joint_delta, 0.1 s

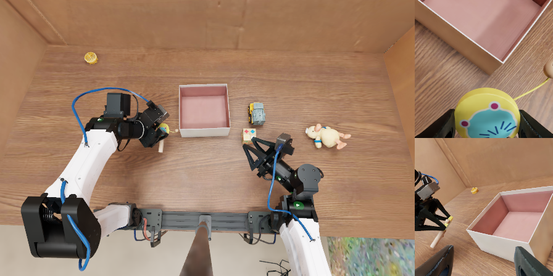R joints -1 30 3 20 -47 24, 231 -134 199, 70 71 -8, 60 -64 -48, 48. L joints -1 80 51 -40 30 41, 295 162 128, 30 -51 -81, -76 -64 13, 48. Camera 26 3 843, 32 0 -95, 2 -100 1

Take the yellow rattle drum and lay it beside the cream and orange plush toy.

R503600529586405523499 L516455458547655522458
